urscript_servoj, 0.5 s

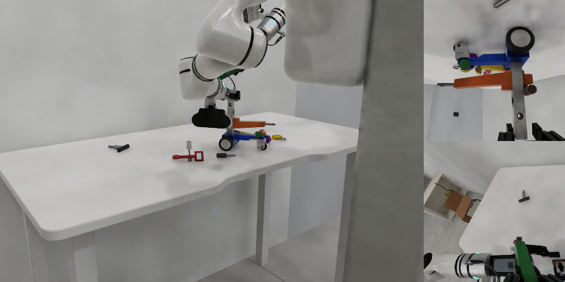R joints 58 59 -159 -97 -32 -24 -198, 322 -6 244, 8 74 -67, 44 -63 -64, 18. L joints 2 -116 113 79 -107 -40 282, 348 -9 158, 51 -82 -27, 85 53 0, 33. Camera -465 763 318, 73 -63 -26, -65 -76 0
servoj([1.0198, 1.0375, -2.7685, -1.6987, -0.5530, -0.4206, -3.4471]) # right
rq_move(181) # right
servoj([0.0263, -2.0277, 1.9734, 1.3725, -1.8625, -0.7022, 4.9161]) # left
rq_move(119) # left

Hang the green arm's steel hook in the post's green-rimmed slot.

rq_move(255) # right
servoj([-0.0292, -2.0205, 2.0292, 1.3344, -1.9331, -0.6333, 4.9495]) # left
rq_move(113) # left
